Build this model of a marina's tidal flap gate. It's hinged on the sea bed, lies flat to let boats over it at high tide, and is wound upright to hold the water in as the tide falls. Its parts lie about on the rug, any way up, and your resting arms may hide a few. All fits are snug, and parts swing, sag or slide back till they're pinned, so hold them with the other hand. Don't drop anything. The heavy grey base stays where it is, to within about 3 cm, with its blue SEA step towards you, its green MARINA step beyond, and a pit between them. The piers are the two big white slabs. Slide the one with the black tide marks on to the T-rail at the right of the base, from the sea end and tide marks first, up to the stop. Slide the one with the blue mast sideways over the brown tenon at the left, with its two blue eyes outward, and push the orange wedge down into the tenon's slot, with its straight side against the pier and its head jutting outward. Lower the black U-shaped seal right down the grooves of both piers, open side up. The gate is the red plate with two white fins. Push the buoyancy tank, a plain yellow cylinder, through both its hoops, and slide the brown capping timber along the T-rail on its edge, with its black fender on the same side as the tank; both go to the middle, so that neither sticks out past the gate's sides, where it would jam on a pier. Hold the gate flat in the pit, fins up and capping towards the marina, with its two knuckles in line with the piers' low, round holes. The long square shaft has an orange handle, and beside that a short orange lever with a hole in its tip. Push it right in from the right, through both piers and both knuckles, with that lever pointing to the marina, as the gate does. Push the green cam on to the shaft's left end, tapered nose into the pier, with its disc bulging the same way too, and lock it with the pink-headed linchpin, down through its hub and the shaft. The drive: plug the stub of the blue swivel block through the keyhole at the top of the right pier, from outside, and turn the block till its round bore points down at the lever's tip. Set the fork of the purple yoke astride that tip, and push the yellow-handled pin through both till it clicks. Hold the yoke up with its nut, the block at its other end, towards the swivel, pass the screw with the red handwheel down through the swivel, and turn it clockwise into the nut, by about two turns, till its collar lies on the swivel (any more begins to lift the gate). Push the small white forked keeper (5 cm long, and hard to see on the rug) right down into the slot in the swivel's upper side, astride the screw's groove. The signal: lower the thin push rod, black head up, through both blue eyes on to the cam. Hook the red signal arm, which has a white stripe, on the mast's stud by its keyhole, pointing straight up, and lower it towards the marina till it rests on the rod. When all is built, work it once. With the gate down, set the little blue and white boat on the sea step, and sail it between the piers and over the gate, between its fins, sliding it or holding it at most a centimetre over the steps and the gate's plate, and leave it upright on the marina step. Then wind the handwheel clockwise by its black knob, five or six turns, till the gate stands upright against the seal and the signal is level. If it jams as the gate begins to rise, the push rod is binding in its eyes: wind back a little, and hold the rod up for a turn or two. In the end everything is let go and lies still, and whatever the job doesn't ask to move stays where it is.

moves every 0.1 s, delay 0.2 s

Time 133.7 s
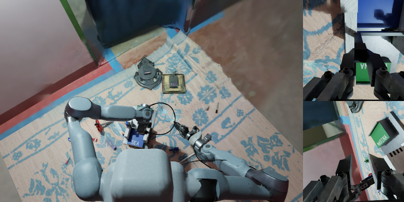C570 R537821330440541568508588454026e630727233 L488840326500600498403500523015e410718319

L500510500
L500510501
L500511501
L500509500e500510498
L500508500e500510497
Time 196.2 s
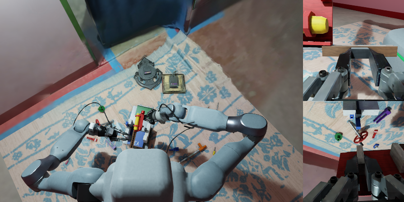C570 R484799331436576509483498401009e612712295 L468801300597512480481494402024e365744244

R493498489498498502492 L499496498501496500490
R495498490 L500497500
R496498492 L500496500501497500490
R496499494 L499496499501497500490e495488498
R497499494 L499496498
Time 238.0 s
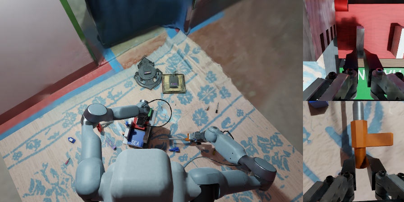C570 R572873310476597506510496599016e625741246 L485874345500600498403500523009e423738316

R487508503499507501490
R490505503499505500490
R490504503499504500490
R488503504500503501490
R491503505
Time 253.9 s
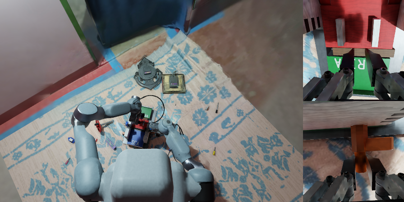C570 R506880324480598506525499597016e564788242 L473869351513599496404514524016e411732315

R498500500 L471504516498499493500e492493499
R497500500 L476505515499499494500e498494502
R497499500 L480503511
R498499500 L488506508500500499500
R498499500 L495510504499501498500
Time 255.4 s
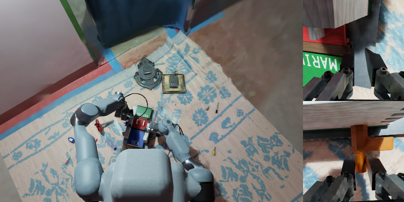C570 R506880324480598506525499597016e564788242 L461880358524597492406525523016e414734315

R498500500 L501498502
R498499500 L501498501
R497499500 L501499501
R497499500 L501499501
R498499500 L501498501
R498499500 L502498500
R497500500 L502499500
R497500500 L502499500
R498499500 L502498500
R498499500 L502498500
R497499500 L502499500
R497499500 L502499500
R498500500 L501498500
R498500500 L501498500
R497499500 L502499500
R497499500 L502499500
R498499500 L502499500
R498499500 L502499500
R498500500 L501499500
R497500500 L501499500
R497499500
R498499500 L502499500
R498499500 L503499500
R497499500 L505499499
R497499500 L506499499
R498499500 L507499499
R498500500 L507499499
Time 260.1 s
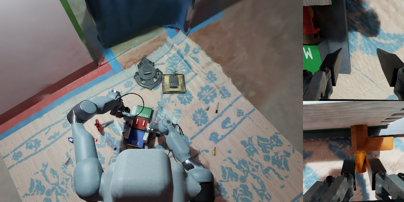C570 R506880324480598506525499597016e564788242 L445876367513599503405512530050e412727317

R497499500 L465500519507505506500
R498499500 L464499518508505506500
R498499500 L463499516508504506500
R497499500 L465499512509505505500
R497499500 L464499510509506505500
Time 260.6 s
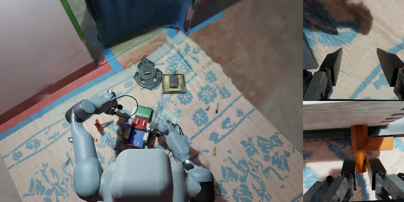C570 R506880324480598506525499597016e564788242 L429875376504599515407498538050e410725317

R498500500 L465499506508506505500
R498499500 L467497506510507504500
R497499500 L465495505511509503500
R497499500 L472497500507507503500
R498499500 L473495497508507503500
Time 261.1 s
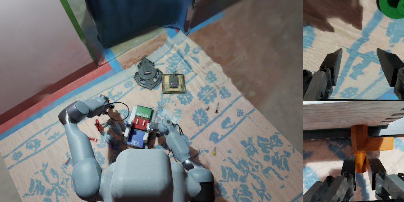C570 R506880324480598506525499597016e564788242 L412874381500594534414483548050e402722314

R498500500 L474491498512511502500
R497500500 L467493486512511501500e469496482
R497499500 L474496481510510499500e471500482
R498499500 L486499484506506498500
R498499500 L491500486505505499500
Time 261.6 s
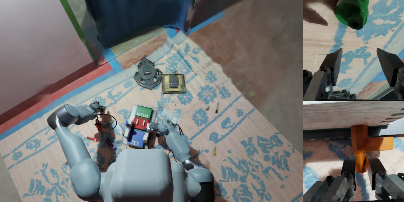C570 R506880324480598506525499597016e564788242 L398869377506585552425470558050e392720308

R497499500 L493498487506505499500
R497499500 L490501483504504499500
R498500500 L493501486503503499500
R498500500 L494500491503503499500
R497499500 L495500493
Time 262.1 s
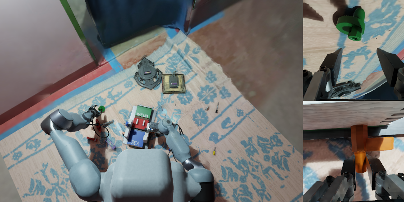C570 R506880324480598506525499597016e564788242 L396868373512580559428466561050e387721304

R497499500 L494501493501501500500
R498499500 L496499494502502499500
R498499500 L496500491502503499500
R497500500 L494501492502502500500
R497500500 L496501495e492503492
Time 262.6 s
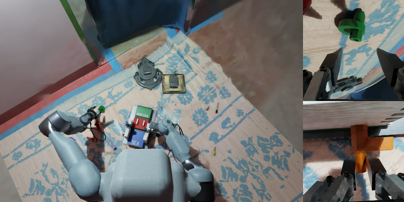C570 R506880324480598506525499597016e564788242 L394868369517577561431465563050e384721302

R498499500 L498501497e493502493
R498499500
R497499500
R497499500
R498499500
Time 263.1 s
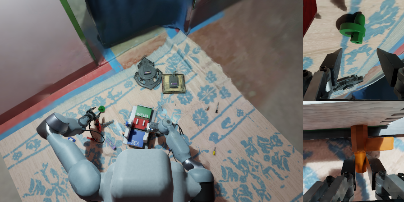C570 R506880324480598506525499597016e564788242 L394868368517577562431464563050e383722300

R498500500
R497499500
R497499500 L501505504500500500488
R498499500 L503509507500501500488
R498499500 L504513511500502501491
R497500500 L503514513
R497500500 L503511511
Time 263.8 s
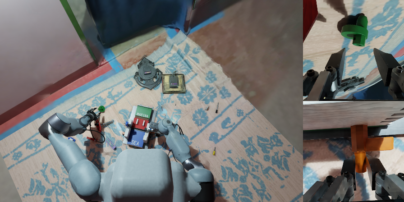C570 R506880324480598506525499597016e564788242 L395872371517577561432464564039e385726301

R498499500 L501508509e502512497
R498499500 L501507508e500511496
R497499500 L500505507
R497499500 L500505506
R498499500 L501505506
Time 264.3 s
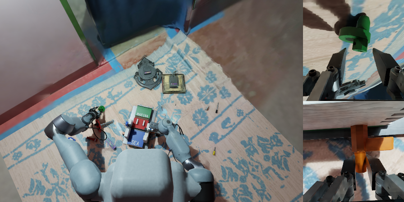C570 R506880324480598506525499597016e564788242 L396876374517577561432464564038e387731301

R498500500 L502505506
R497500500 L501504504
R497499500 L500503504
R498499500 L500504505
R498499500 L501502504
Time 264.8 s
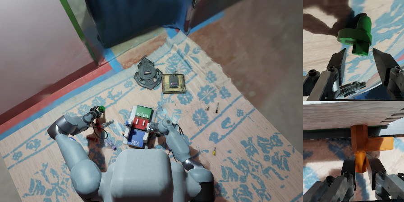C570 R506880324480598506525499597016e564788242 L397878376517577561432464564038e389734301

R497499500 L500500502
R497500500 L499500501500500500461
R498500500 L500500501500500500461
R498499500 L500500501500500500474
R497499500 L500500501500500500476
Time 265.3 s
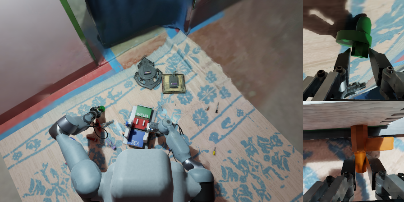C570 R506880324480598506525499597016e564788242 L397879377517577561432464564025e389735301

R497499500 L500500501500500500476
R498499500 L500500501500500500476
R498499500
R497500500 Le497501497
R497499500 Le496501497
R498499500
R498500500
R497499500
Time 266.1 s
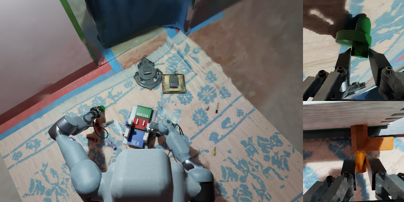C570 R506880324480598506525499597016e564788242 L397879377517577562432464564024e388734300

R497499500
R498499500
R498499500 L500495499
R497500500 L500490499
R497500500 L502480500499498499490
R498499500 L505474500499496497490
R498499500 L511472499498492494490
R497499500 L514475494495488491490
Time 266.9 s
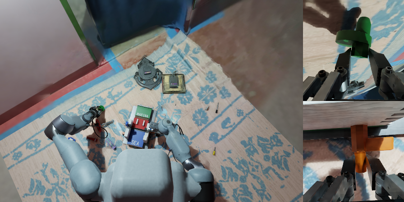C570 R506880324480598506525499597016e564788242 L397872377516577561430465562024e385729299

R497499500 L519476494495486489490
R498500500 L520476495495485489490
R498499500 L520477494495485489490
R497499500 L519475496495486489490
R497500500 L518476495495486490490
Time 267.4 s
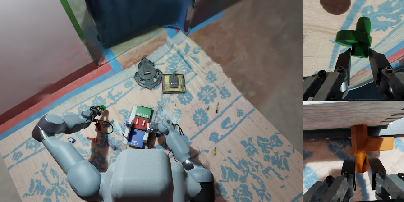C570 R506880324480598506525499597016e564788242 L403860373514581557410486542024e377717295

R498499500 L519476496495485490490e485489484
R498499500 L519480494494486489490e487493485
R497499500 L518483494494486488490
R498499500 L516490493492487489490
R498499500 L515495491491488489490
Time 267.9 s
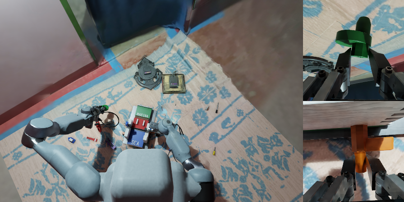C570 R506880324480598506525499597016e564788242 L410851369515585551402508516024e371712289

R497500500 L514496492492488489490
R497499500 L513498491492488489490
R498499500 L514499489491488489490
R498499500 L512499489491488489490
R498499500 L512498491491488489490
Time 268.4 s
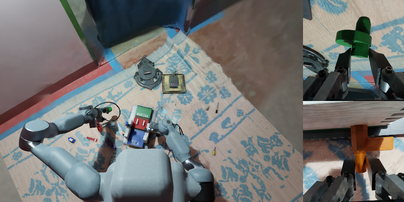C570 R506880324480598506525499597016e564788242 L416850364521588542404527492024e369712286

R497500500 L512499491491487489490
R497499500 L511499492491487490490
R498499500 L509500490491488490490
R498500500 L509501491491488490490e496508492
R498500500 L508502491491488490490e497509493
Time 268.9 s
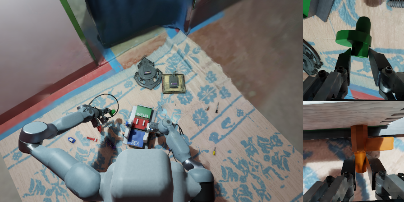C570 R506880324480598506525499597016e564788242 L422850359531589533416542465024e368714284

R498499500 L507509491491487489490
R497499500 L505516491491488489490
R497500500 L503524490490488490490
R498500500 L502527491490488490490
R498499500 L501528491490489490490
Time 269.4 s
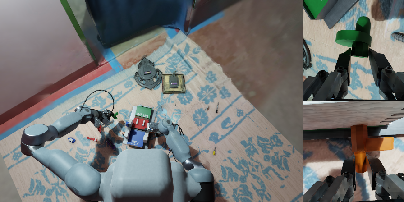C570 R506880324480598506525499597016e564788242 L426856353543586526437549440024e369720283

R498499500 L500529491490488490490
R498500500 L500529492490488490490
R498500500 L500529491490489491490
R497499500 L497519495494493496490
R497499500 L498515496496494496490e505517496
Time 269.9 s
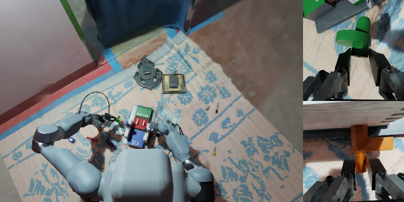C570 R506880324480598506525499597016e564788242 L429870348556580520462547420024e374731286

R498500500 L502514497495493494490e507520496
R498500500 L501517493494494495490
R498499500 L499511497496496497490
R497499500 L501507499498497498490
R498500500 L504506498498498498490
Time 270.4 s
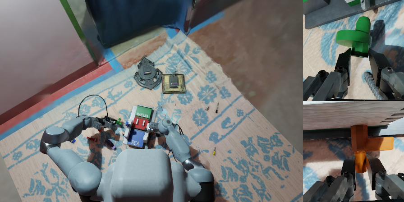C570 R506880324480598506525499597016e564788242 L430877345560577520474542413024e378739285

R498500500 L507506497498498498490
R498499500 L505505498498498499490
R497499500 L503504498
R498500500 L504502499
R498500500 L506501499500499499490
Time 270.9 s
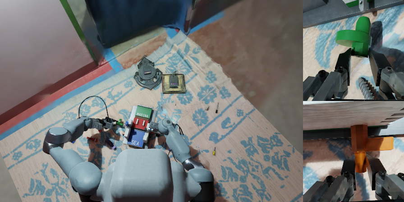C570 R506880324480598506525499597016e564788242 L432880344562576519478540411024e379742285

R498499500 L507499499
R497499500 L505500498
R498500500 L503499500
R498500500
R498499500
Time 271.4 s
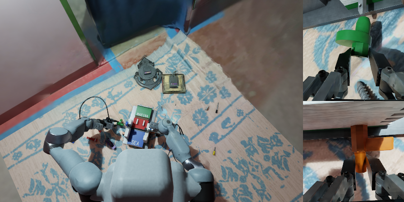C570 R506880324480598506525499597016e564788242 L433880344562576520479541411024e379743285

R497499500
R498500500
R498500500
R498499500
R497499500
R498500500
R498500500
R498499500 L500501500502499499490
R497499500 L499501500505497498490
R498500500 L498502497508494496490
R498500500 L498503495510493494490
R498499500 L499503493508494495490
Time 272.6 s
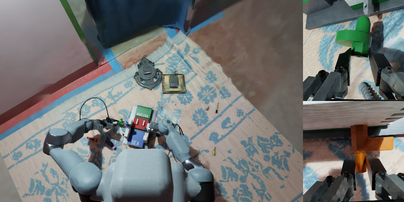C570 R506880324480598506525499597016e564788242 L433879346564571529485549414024e379744283

R497499500 L498503494506496497490
R498500500 L498501499503498498490
R498500500 L498502498
R498499500 L498501501
R497499500
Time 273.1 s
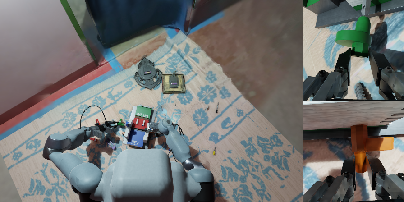C570 R506880324480598506525499597016e564788242 L433880344565565539493557418024e378747279

R498500500
R498500500
R498499500
R498499500
R498500500
R498500500
R498499500 L501500499501500500490
R497499500 L502500498
R497500500 L503500497
R498500500 L503500498
R498499500 L503500498
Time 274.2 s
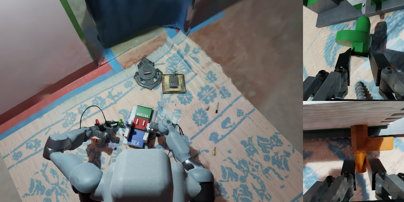C570 R506880324480598506525499597016e564788242 L433880343565564540493557418024e378747279

R498499500 L504500498
R498500500 L505500498
R498500500 L505500498
R498499500 L506500498
R497499500 L508499497
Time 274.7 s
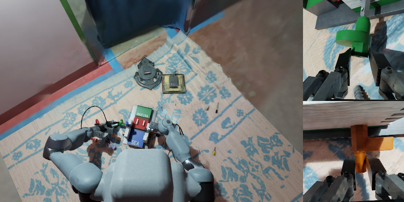C570 R506880324480598506525499597016e564788242 L435880343565564540493558418024e378747279

R498500500 L509499497
R498500500 L509500497
R498499500 L509500497
R498499500 L509500497
R498500500 L510500497
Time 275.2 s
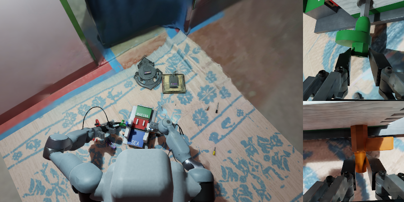C570 R506880324480598506525499597016e564788242 L438880342565564540493558419024e378747279

R498500500 L509500497
R498500500 L509500497
R498500500 L508500497
R498500500 L507500498
R498500500 L506500498
